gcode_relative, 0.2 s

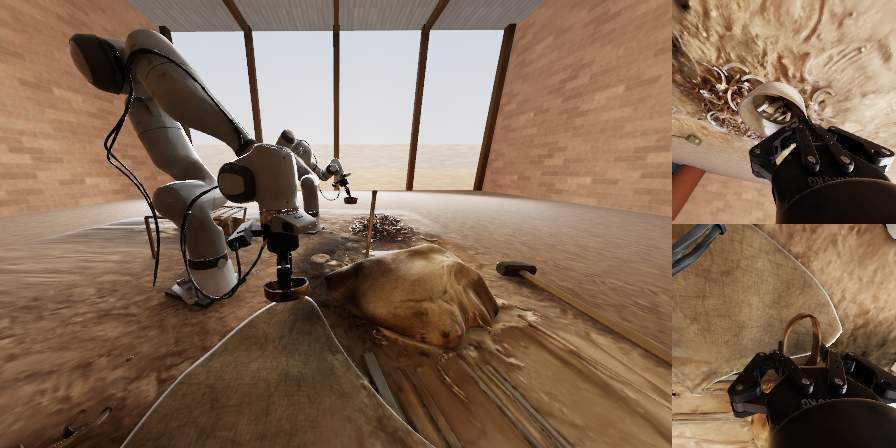R 361 -444 131, -1 1 -100, -54 84 1, 61. L 192 733 201, 44 0 -90, -32 93 -16, 9. Camera 628 -797 426, -33 90 -27, 94 35 0

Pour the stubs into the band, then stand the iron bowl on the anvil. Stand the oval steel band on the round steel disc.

T1 G91 G1 X-9.6 Y27.2 Z2.9 A0.0 B0.1 C-4.3 S21.7
T2 G91 G1 X28.3 Y-13.1 Z0.5 A-0.2 B0.0 C-3.9 S0.0
